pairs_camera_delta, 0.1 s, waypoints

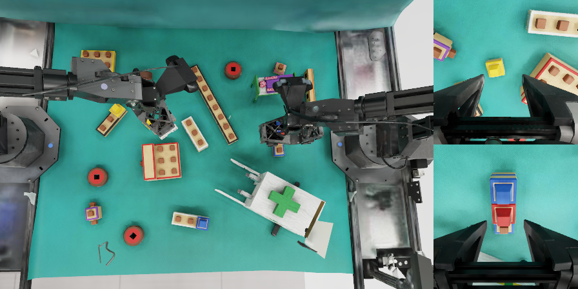R 179 -15 797, -3 20 98, 100 -7 5, 47. L -152 -79 738, 0 9 100, 58 81 -7, 48. Camera 826, 5 -18 -98

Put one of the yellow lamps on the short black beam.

R: position x=-1 y=+1 z=+0 rotation rx=+0.2 ry=-0.7 rz=+0.1 grip=-1 | L: position x=-26 y=-1 z=+24 rotation rx=-3.1 ry=-2.3 rz=-5.9 grip=-1
